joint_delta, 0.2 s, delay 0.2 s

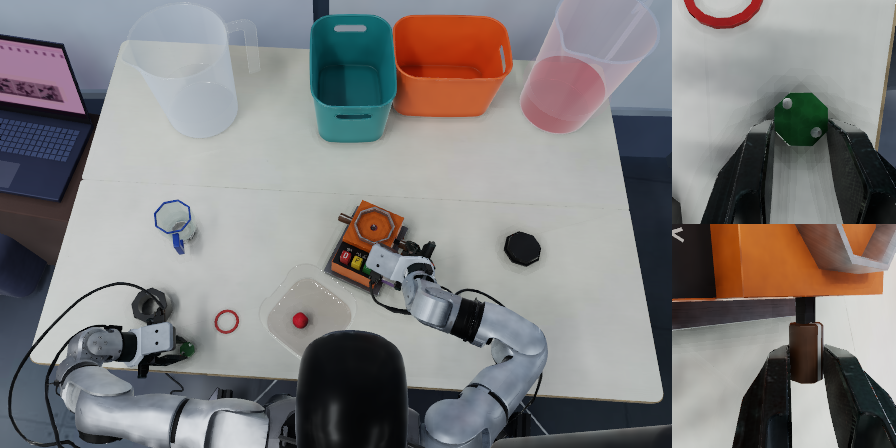R joints -66 -53 66 -23 42 70 -17, 356 -115 61, 75 6 -66, 65 -29 71, 16. L joints -23 85 -77 44 -61 -60 -64, 148 304 13, 13 -64 -76, -98 -20 -1, 25. Camera -16 21 990, 41 1 -91, 5 -100 1

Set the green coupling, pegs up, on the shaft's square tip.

R495511498502498495501494 L500500500500500500500485
